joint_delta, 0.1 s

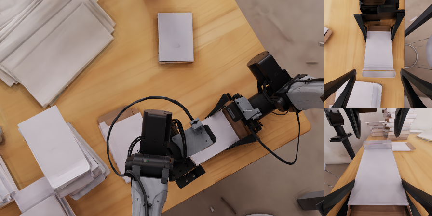R joints 8 120 48 3 -71 -67, 304 -106 18, -2 95 -31, 100 1 -3, 87. L joints -37 111 82 -41 23 48, 308 -5 87, 1 -50 -87, -100 -2 0, 97. Camera 206 120 1264, 17 -11 -98, -52 -86 0

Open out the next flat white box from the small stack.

R500500500500500500498 L561454385611612542501
